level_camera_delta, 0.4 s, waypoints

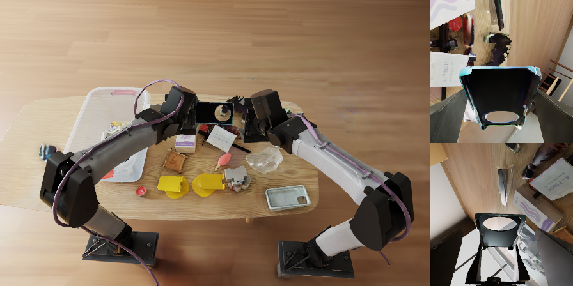R 93 638 510, -14 64 76, -1 76 -65, 87. L -69 660 543, 6 65 76, 5 -76 65, 77. Camera 865, 0 84 54, 100 0 0

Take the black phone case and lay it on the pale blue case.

R491494507502500501501 L501496502502498500489
